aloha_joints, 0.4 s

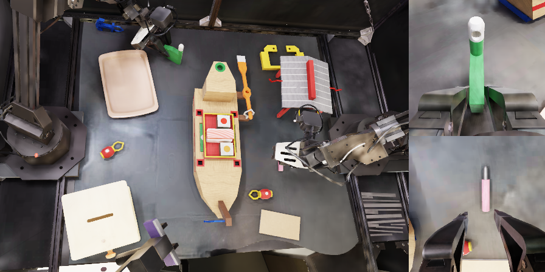R joints 18 -2 35 -12 63 123, -58 -190 77, 22 -3 -97, -13 -99 0, 33. L joints 63 31 11 125 -67 -53, 303 139 27, -39 -66 -65, -85 52 -1, 15. Camera -255 197 861, 31 -18 -93, -4 -98 18
[1.103, 0.545, 0.190, 2.175, -1.164, -0.919, 0.28, 0.319, -0.031, 0.608, -0.211, 1.096, 2.154, 0.63]

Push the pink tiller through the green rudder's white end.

[1.105, 0.545, 0.193, 2.180, -1.164, -0.932, 0.00, 0.381, -0.010, 0.636, -0.235, 1.077, 2.222, 0.65]
